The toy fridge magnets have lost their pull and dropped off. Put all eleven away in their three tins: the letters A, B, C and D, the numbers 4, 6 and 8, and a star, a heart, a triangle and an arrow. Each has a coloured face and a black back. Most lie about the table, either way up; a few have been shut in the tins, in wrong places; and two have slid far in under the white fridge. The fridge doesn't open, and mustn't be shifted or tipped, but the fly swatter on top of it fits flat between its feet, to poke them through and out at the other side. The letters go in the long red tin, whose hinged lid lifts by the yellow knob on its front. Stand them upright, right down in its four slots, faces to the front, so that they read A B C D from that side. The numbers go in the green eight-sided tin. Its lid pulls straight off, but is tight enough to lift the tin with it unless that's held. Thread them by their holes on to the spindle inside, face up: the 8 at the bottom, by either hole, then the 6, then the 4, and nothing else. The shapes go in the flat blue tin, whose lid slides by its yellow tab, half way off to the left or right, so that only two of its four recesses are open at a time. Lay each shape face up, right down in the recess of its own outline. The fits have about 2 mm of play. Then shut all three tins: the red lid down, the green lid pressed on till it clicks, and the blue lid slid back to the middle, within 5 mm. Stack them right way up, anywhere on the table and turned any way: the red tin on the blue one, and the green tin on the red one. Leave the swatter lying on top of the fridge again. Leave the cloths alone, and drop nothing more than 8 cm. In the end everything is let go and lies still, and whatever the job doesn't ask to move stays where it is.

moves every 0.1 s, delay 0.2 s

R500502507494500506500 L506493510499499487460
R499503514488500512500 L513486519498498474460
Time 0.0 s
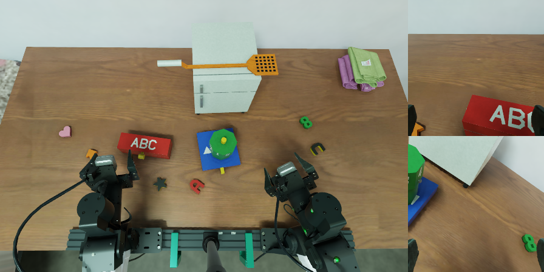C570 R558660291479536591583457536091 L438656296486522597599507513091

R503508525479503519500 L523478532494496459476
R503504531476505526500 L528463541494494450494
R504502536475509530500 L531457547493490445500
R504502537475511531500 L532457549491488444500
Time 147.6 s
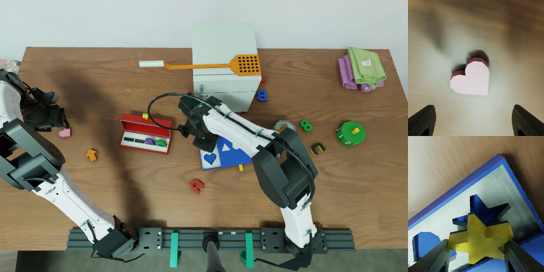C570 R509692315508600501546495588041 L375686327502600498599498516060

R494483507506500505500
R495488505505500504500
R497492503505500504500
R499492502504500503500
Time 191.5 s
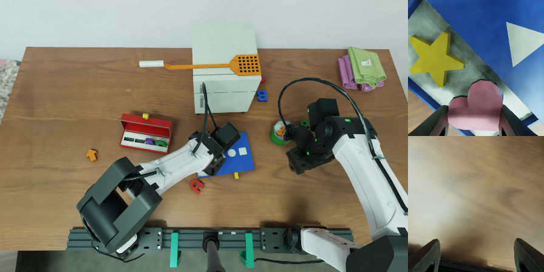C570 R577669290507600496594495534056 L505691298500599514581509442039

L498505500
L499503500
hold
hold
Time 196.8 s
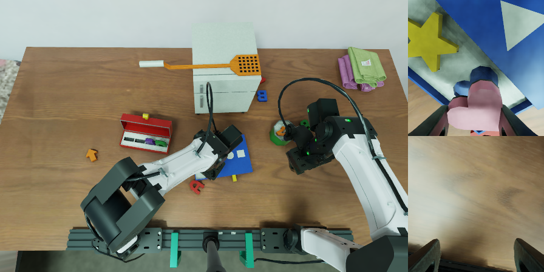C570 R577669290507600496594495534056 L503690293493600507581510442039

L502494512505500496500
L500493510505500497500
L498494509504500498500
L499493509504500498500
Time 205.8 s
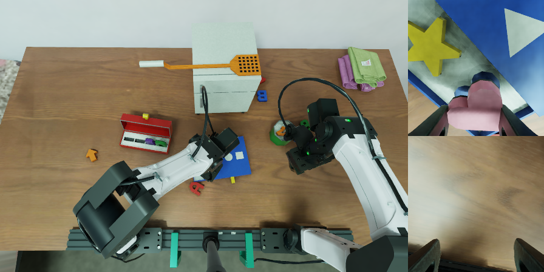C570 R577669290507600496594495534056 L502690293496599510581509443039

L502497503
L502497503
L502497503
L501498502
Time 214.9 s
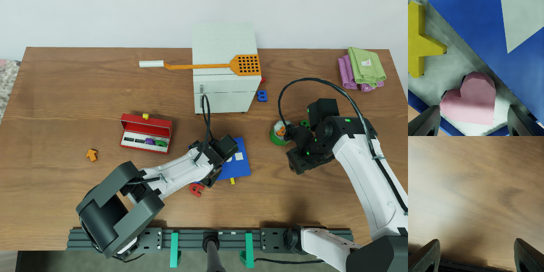C570 R577669289507600496594495534056 L500695288493600506582509443053

R444509484505486503494 L496449507506495495500
R431511483507483504500 L486450505509490494500
R424513479507481506500 L463456496509482495500
R422515478505481506500 L443465488508475497500
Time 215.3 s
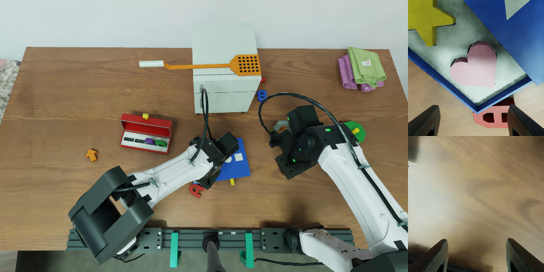C570 R561672286506600502586494550044 L498685285492600502582508444053

R422514477504480507500 L430472482506472499500
R422513477503480507500 L429474482507472499500
R424516475501479507500 L429475482507473499500
R424516475500478507500 L429476481507474500500
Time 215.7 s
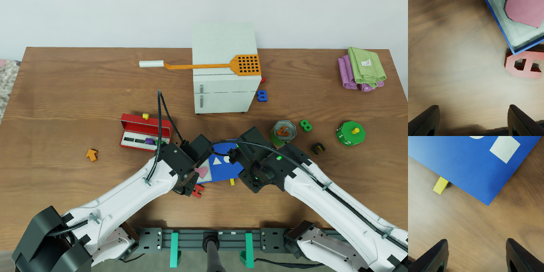C570 R530677280495599512566494575044 L474675275492600501595508470053

R429516478500479507500 L440480485507477500500
R432514482500480508500 L449484488507481500500
R455515489500488506500 L468490495506490501500
R476516494499493503500 L483494500505497502500
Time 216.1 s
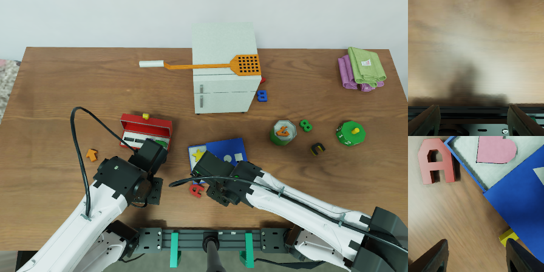C570 R510683274487599511548497588044 L457669268493600500600507496053

R491510497499497501500 L492496503504501502500
R496506496 L492497503503500503500
R497503495 L492497503503500503500
R497503495 L492497503504500503500
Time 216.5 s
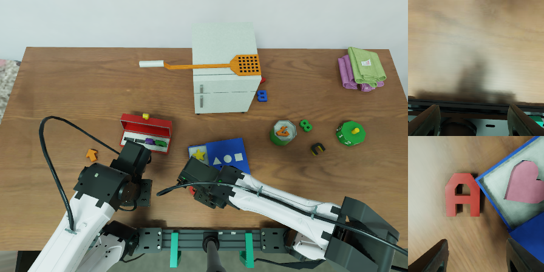C570 R505686274484598510545498589044 L454668267494600502600506499053

R497503496 L493497503503500502500
R497503496 L494498502503500502500
R498503496 L496499502
R499502497 L497499501
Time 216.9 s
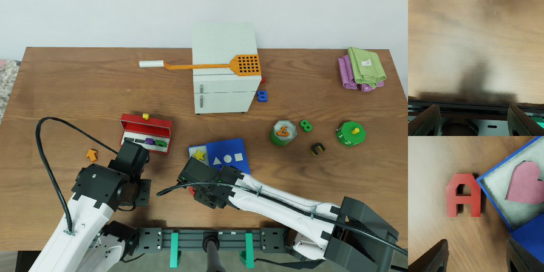C570 R504686273484598509544499590044 L453668268493600504600507499053

R499501498
hold
hold
hold
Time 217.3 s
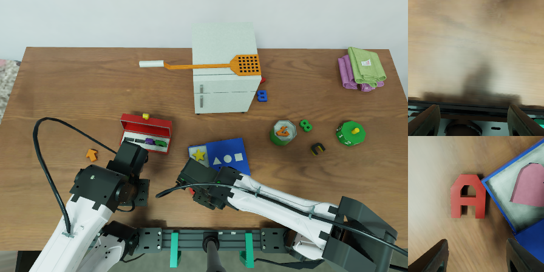C570 R504687273483598509543499590044 L452668268492600504600508499053

hold
R499507498500501500500
R498514495500503499500
R498518493499504498500
R498518494499505498500
R499514498500505499500
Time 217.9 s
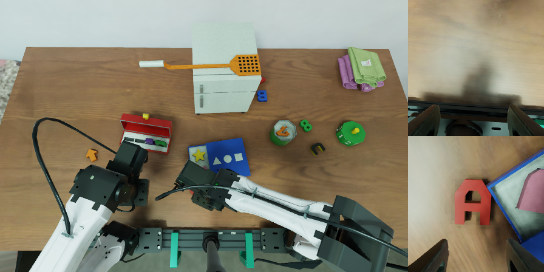C570 R502691271483598508542500591044 L452668268492600505600508499053

R501513500500504499500
R502511502500504499500
R501511503501503500500
R502507502501503500500
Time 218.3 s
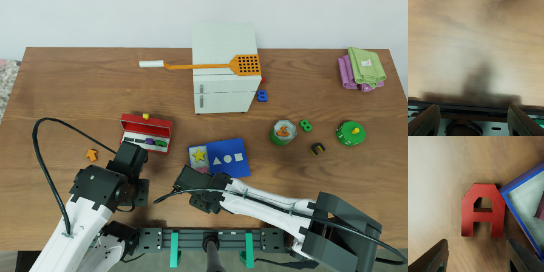C570 R501694271483598508543500590044 L452668268492600505600508499053

R503504501500503499500
R503502501500503499500
R503501502500503499500
R502501502500503499500
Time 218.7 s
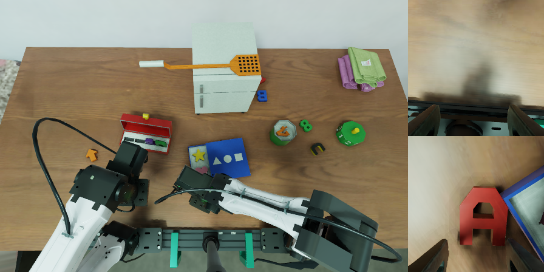C570 R501696271482598508544500590044 L452668268492600505600508499053

R502501502500503499500
R502500502
R502500502
R502499502
R502499502
R501499502
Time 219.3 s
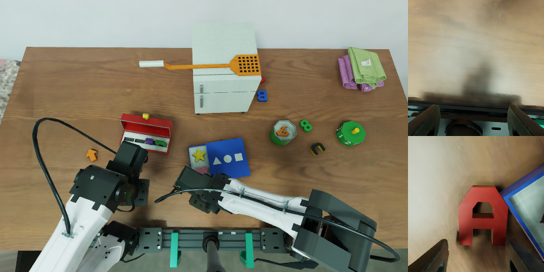C570 R501696271483598509545500589044 L452668268492600505600508499053

hold
hold
hold
hold
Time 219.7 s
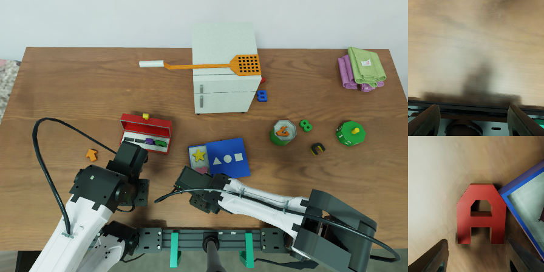C570 R501696271483598509546500589044 L452668268492600505600508499053

R501503501
R503506500
R503509500
R505511499500500499500
R502509501501500500500
R500506502501500501500
R501504501
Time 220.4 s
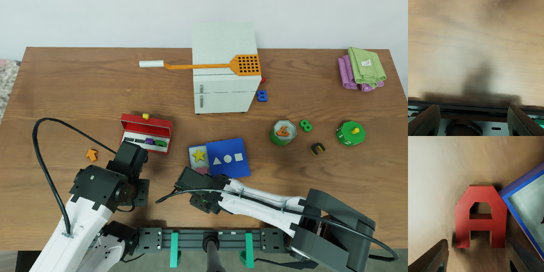C570 R501698271483598510546499589044 L452668268492600505600508499053

R502504500
R503504499
R503504499
R503504499
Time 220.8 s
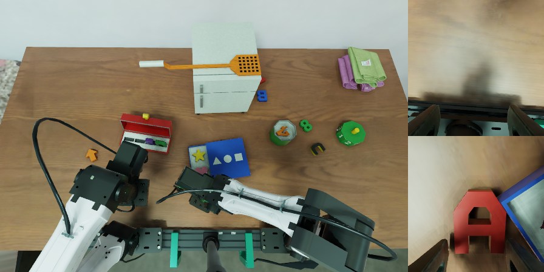C570 R501698271482598510546499589044 L452668268492600505600508499053

R503504499
R502503500
R501502500
hold
hold
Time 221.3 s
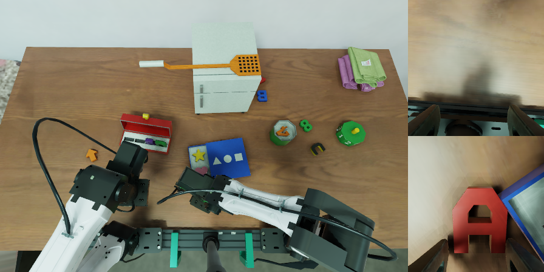C570 R501699271482598510546499589044 L452668268492600504600508499053

hold
hold
R500500500500500500485 L507496508495507492482
R500500500500500500485 L514491516491515484482
R498498501501500501493 L523481531490521472491
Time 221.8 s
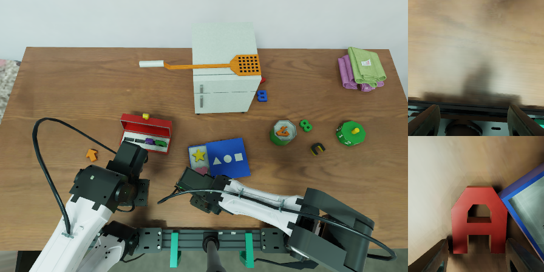C570 R501699271482598510546499589036 L452668268493600504600507499045

R497496502501500501494 L529474542491524462500
R497488502501500501494 L532470547498522454500
R498481501501500501494 L534470549504520450500
R497467502501500502504 L535466551513515449500
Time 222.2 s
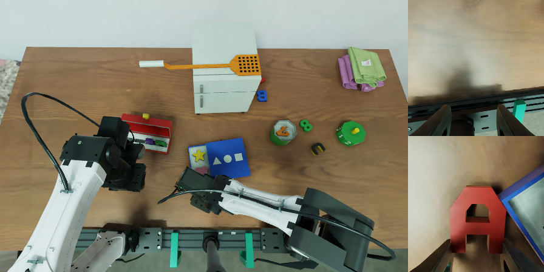C570 R501699271482598510546499589035 L456664278523596485596476489036

R493455504502500503500 L534465553519510448500
R485449510503498511500 L533471546521504455500
R480449514504496516500 L532476540520500462500
R477456522506490527500 L527486527515499476500
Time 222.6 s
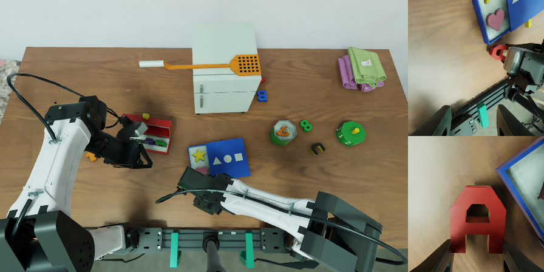C570 R503690271483598510546499589035 L465657292567574490571433478036

R470460528509485537500 L522496515507499486500
R472465530514481540500 L515500505502500492500
R478473523516479536500 L511499502499500495500
R479476521521477533500 L507498502499500496500
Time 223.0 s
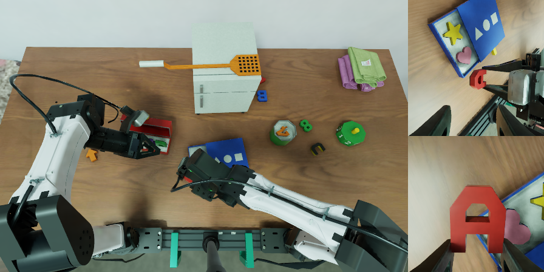C570 R494679286446581522539501592035 L469656297576565498562427472036

R479475522525478532500 L506498502
R483480517524482524500 L506498502
R487492511519486516500 L506499502
R492499501510489508500 L505499502
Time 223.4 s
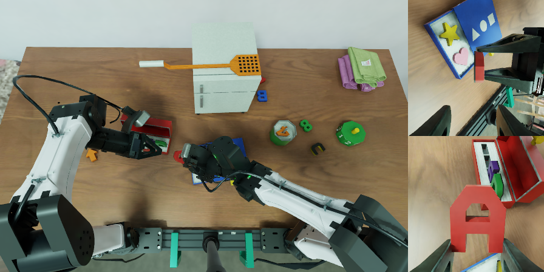C570 R487671298418547532528484595035 L470656297577564497561426472036

R496501496504492503500 L503500502
R497499493501494501500
R497496494501496501500
R497496496500497501500
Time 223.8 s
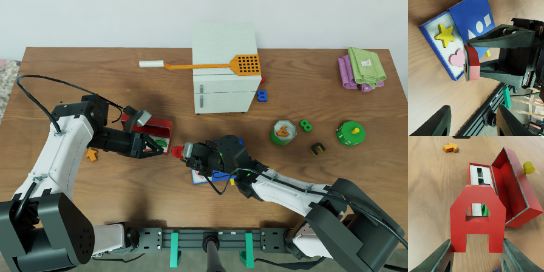C570 R486671299414542530523479595035 L471656297578562497559424473036

R498496496500497501500
R498496497
R498497498
R499497499
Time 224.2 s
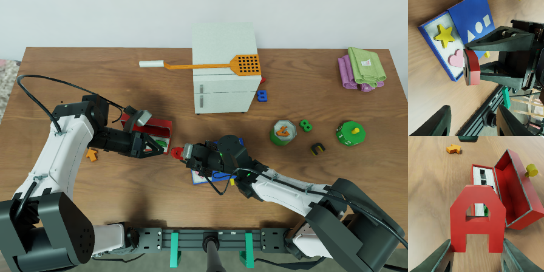C570 R486671298414542528521480596035 L471656297578562497559424473036

R499497500
R499497500
R499496501
R499496501
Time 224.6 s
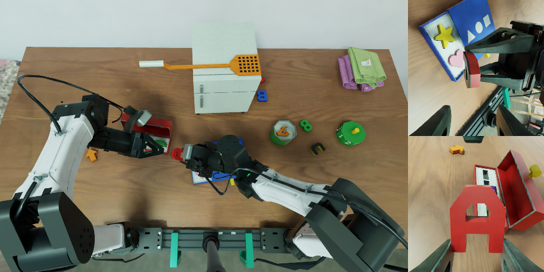C570 R486671298413542528521480596035 L471656297578562497559424473036

R499496501
R499496501
R499496501
R499496501
R499497501
R499498501
R500498501
R500498502
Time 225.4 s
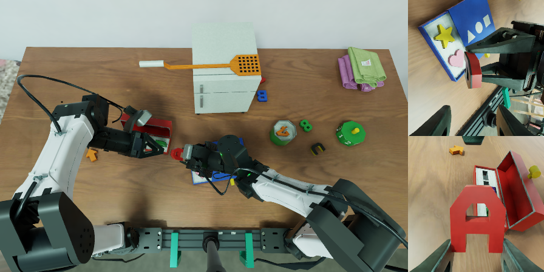C570 R485671298413541528521480596035 L471656298578562497559424472036

R500499501
R499499501
hold
L502502499499498505500
L505505498498496509500
L509508495498495515500
L511509492499493519500
L509508492500494517500
L505508493500496514500
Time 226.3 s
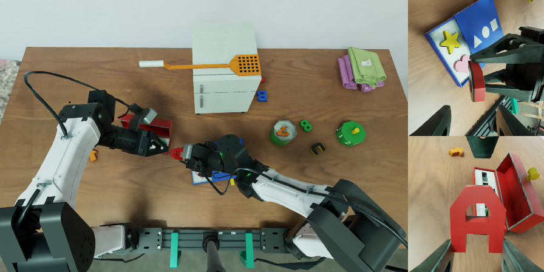C570 R485670298413541528521479596035 L476657299569572502569434469036

L499508494499496510500
L497507494498497506500
L495505494498497504500
L496503494499498503500
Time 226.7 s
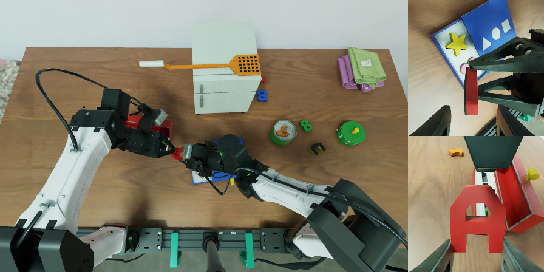C570 R485670298413541528521479596035 L478658299563577503574440470036

L497503494
L497503494
L498502495
L498501497
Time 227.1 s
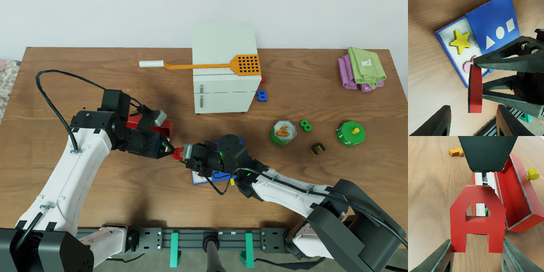C570 R485670298413541528521479596035 L477659298562578503576441472036

hold
hold
hold
hold
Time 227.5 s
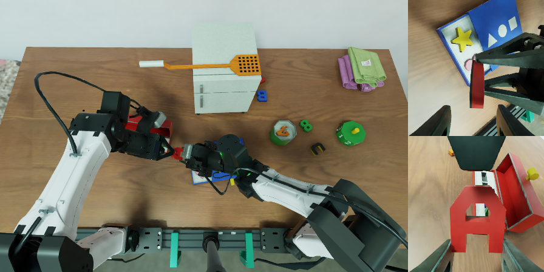C570 R485670298413541528521479596035 L477659297561579504576442472036

L504504499499501500500
L508508499498501500500
L510511499
L509513500
L507511501498499500500
L506508502499499500500
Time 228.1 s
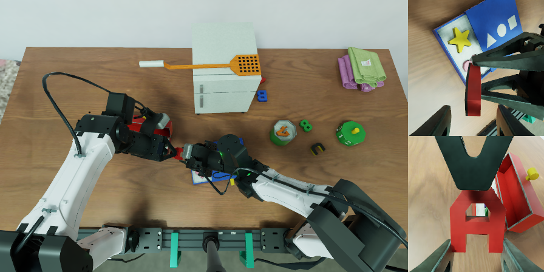C570 R485670298413541528521479596035 L480662297561579503576442470036

L503505502
L502504501
L501504501
L501504501
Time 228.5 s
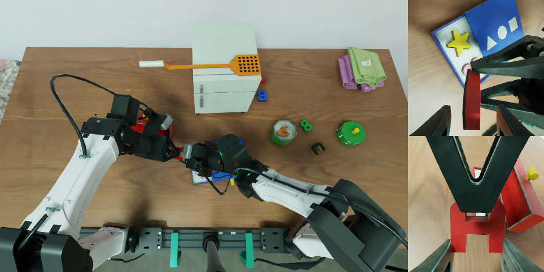C570 R485670298413541528521479596035 L481663298561579504576442470036

L500503501
L501503501
L501503501
L500503501
hold
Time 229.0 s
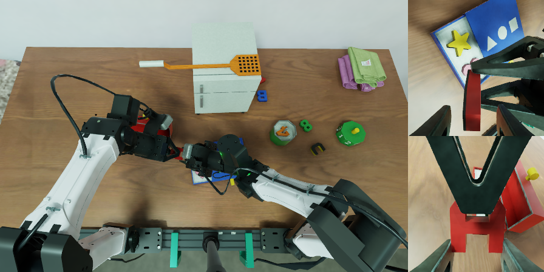C570 R485670298413541528521479596035 L481663298561579504576442471036

hold
hold
hold
hold
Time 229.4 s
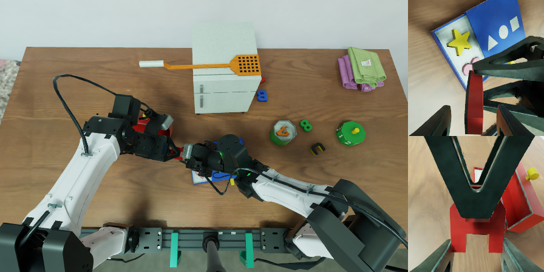C570 R485670298413541528521479596035 L481664298561579503576442471036

L500499501501500500471
L500499500500500500471
L500499500500500500487
hold
hold
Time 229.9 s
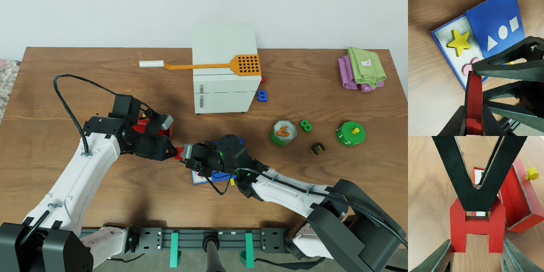C570 R485670298413541528521479596035 L481664298562579503576442471011

hold
L499500500500500500504
hold
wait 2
R500501500500500500515
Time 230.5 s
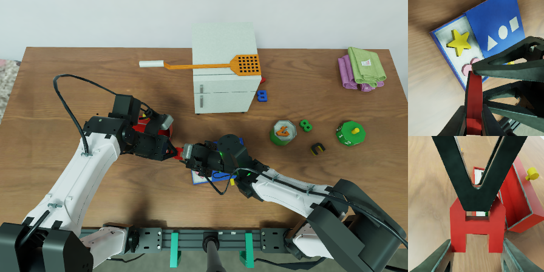C570 R485670298413541528521479596035 L481664298562579503576442471011

R500501500500500500515
R500501500500500500509
hold
hold
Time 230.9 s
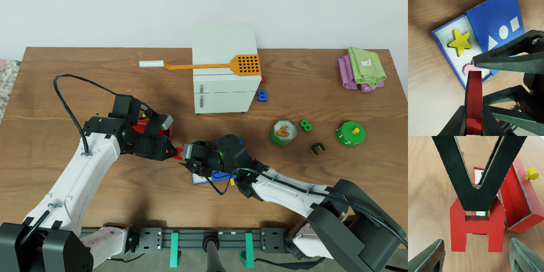C570 R485670298413541528521479596049 L481664298561579503576442471011

hold
R501501499
R502501499
R508499497 L501498501
R514496494 L501497503502500499500
R523492491 L497493503
R529488486501498500500 L495489502503501500500
R544492493499499499508 L488488505508506502500
R557497501497501498508 L482487509514511505500
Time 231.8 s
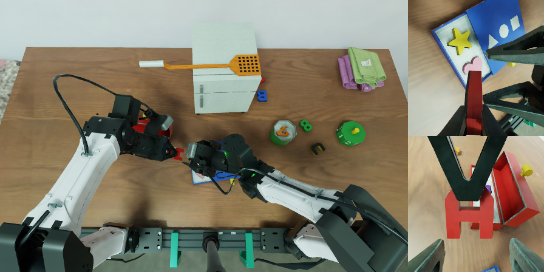C570 R491668298414541530524480595049 L480664297561579502576442472011

R569501510496504497500 L470497516525522512500
R571500512496504497500 L461508521533532520500
R572502514496504496500 L455514523535538526500
R571500516497504496500 L453515525535540529500
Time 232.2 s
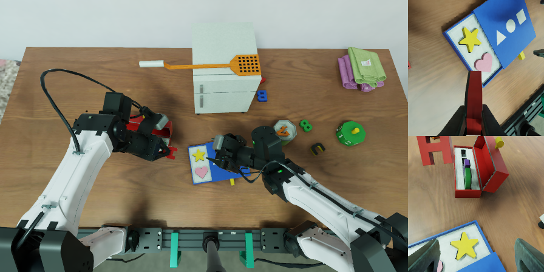C570 R514669304421549536535488593057 L472663299555583506574454451011

R567494528497507496500 L452516525531541531500
R564495536495511495500 L451517523527542533500
R561503545488517493500 L451519520522542535500
R560508550483523491500 L450520519519542536500
